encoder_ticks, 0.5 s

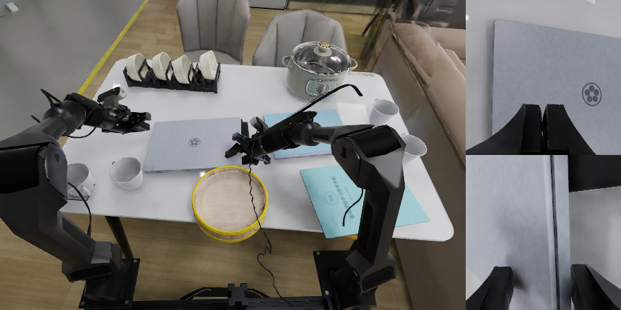R joints 20 116 -68 69 37 -24, 353 -4 39, 13 71 -69, 0 -70 -72, 38. L joints 13 97 -64 -44 48 33, 384 281 133, 52 -36 -78, -3 -91 41, 0. Camera -134 1 695, 60 0 -80, 3 -100 2
2276,3363,1273,2834,2468,1772,38,2193,3147,1323,1551,2589,2428,0

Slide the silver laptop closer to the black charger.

2276,3356,1268,2838,2466,1767,31,2193,3147,1323,1551,2589,2428,0
